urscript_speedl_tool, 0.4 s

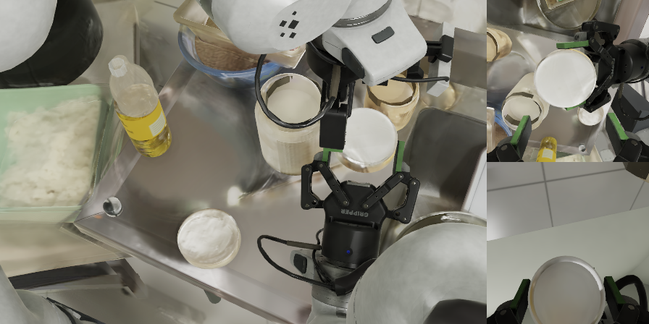R 87 659 413, 18 -55 82, -98 1 22, 87. L 51 609 412, 0 100 0, -21 0 -98, 91. Camera 891, -9 86 50, 99 11 0

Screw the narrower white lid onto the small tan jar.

speedl(in_tool([0.000, -0.001, -0.001, 0.00, 0.00, 0.00]), a=5) # right
rq_move(77) # right
speedl(in_tool([0.000, 0.000, 0.000, 0.00, 0.00, 0.00]), a=5) # left
rq_move(0) # left
